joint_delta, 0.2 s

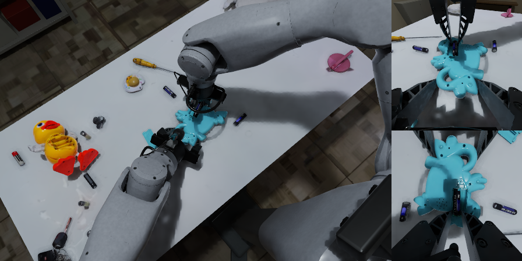R joints 34 -80 -56 -85 60 14 53, 439 -67 37, -1 2 -100, 92 39 0, 16. L joints -14 -35 41 -115 -79 14 -8, 393 36 12, 28 -66 -70, -92 -39 -1, 77. Camera 211 157 747, 23 -20 -95, -66 -75 0

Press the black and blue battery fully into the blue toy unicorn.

R500500500499500501499499 L500500500500500500500459
